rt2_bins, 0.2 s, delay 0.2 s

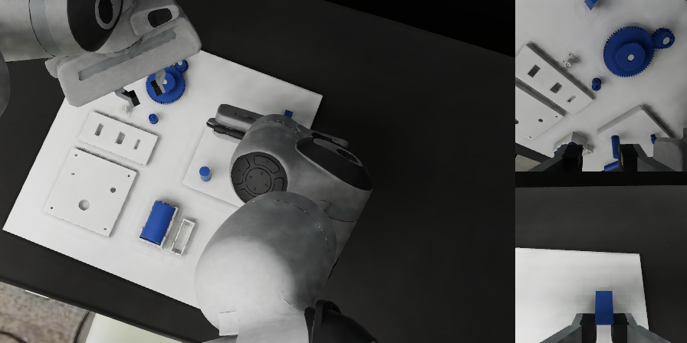R 579 -9 31, 50 0 -86, -2 -100 -1, 11. L 546 194 120, -39 -35 -85, 67 -74 0, 26. Camera 268 -56 1109, 21 6 -98, 28 -96 0

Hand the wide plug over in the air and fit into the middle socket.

0 112 153 133 128 131 162 253 128 128 128 128 128 128 163
